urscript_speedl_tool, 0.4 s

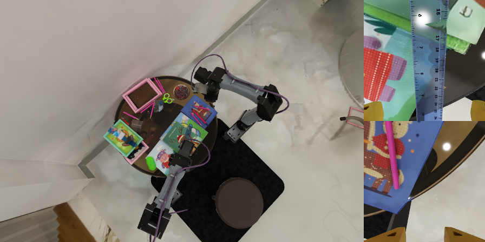R 159 1066 376, 3 100 -2, 24 1 97, 22. L -5 1106 25, -1 100 1, 97 1 -25, 57. Camera 1176, 0 98 22, 100 0 0

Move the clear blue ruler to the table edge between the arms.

speedl(in_tool([0.001, 0.000, 0.001, 0.00, 0.00, 0.00]), a=5) # right
rq_move(190) # right
speedl(in_tool([0.003, 0.002, 0.000, 0.00, 0.01, 0.01]), a=5) # left
rq_move(100) # left
